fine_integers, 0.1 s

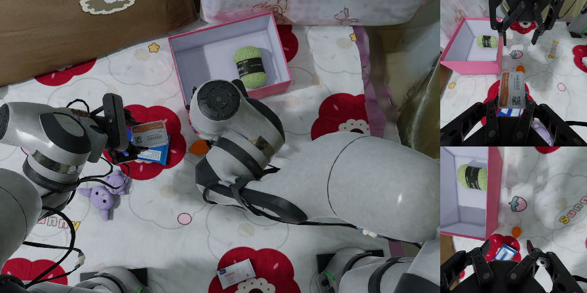R 379 41 140, 13 8 -99, -94 -30 -15, 89. L 379 202 119, 8 -57 -82, -99 -11 -2, 59. Camera 113 26 1111, 22 -2 -97, -7 -100 0
37870,4116,14025,-24291,17618,-886,8906,37948,20170,11861,19869,-17854,6561,5863

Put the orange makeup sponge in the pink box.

37228,5432,10574,-24376,17207,-984,8954,37914,21887,9919,19893,-17826,6555,3814
